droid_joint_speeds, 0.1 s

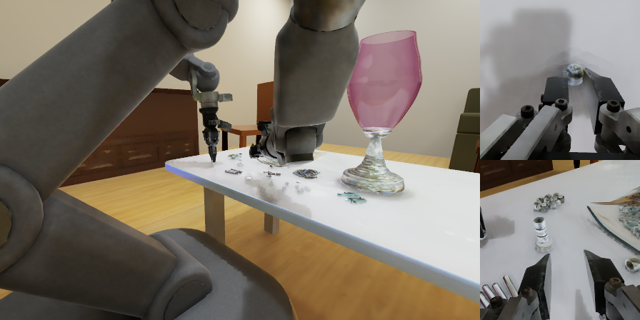R joints -77 65 -7 78 3 22 -18, 267 42 58, 47 81 -34, 87 -50 0, 30. L joints 45 -36 41 -105 -87 41 -41, 217 210 23, 2 -8 -100, -32 -94 6, 14. Camera -287 -452 217, 68 70 -23, 72 -70 0

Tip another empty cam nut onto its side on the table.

[0.00, 0.00, 0.00, 0.00, 0.00, 0.00, 0.00, 0.67, -1.30, -0.58, 1.33, 0.55, -1.51, 0.00, -0.25, 0.89]
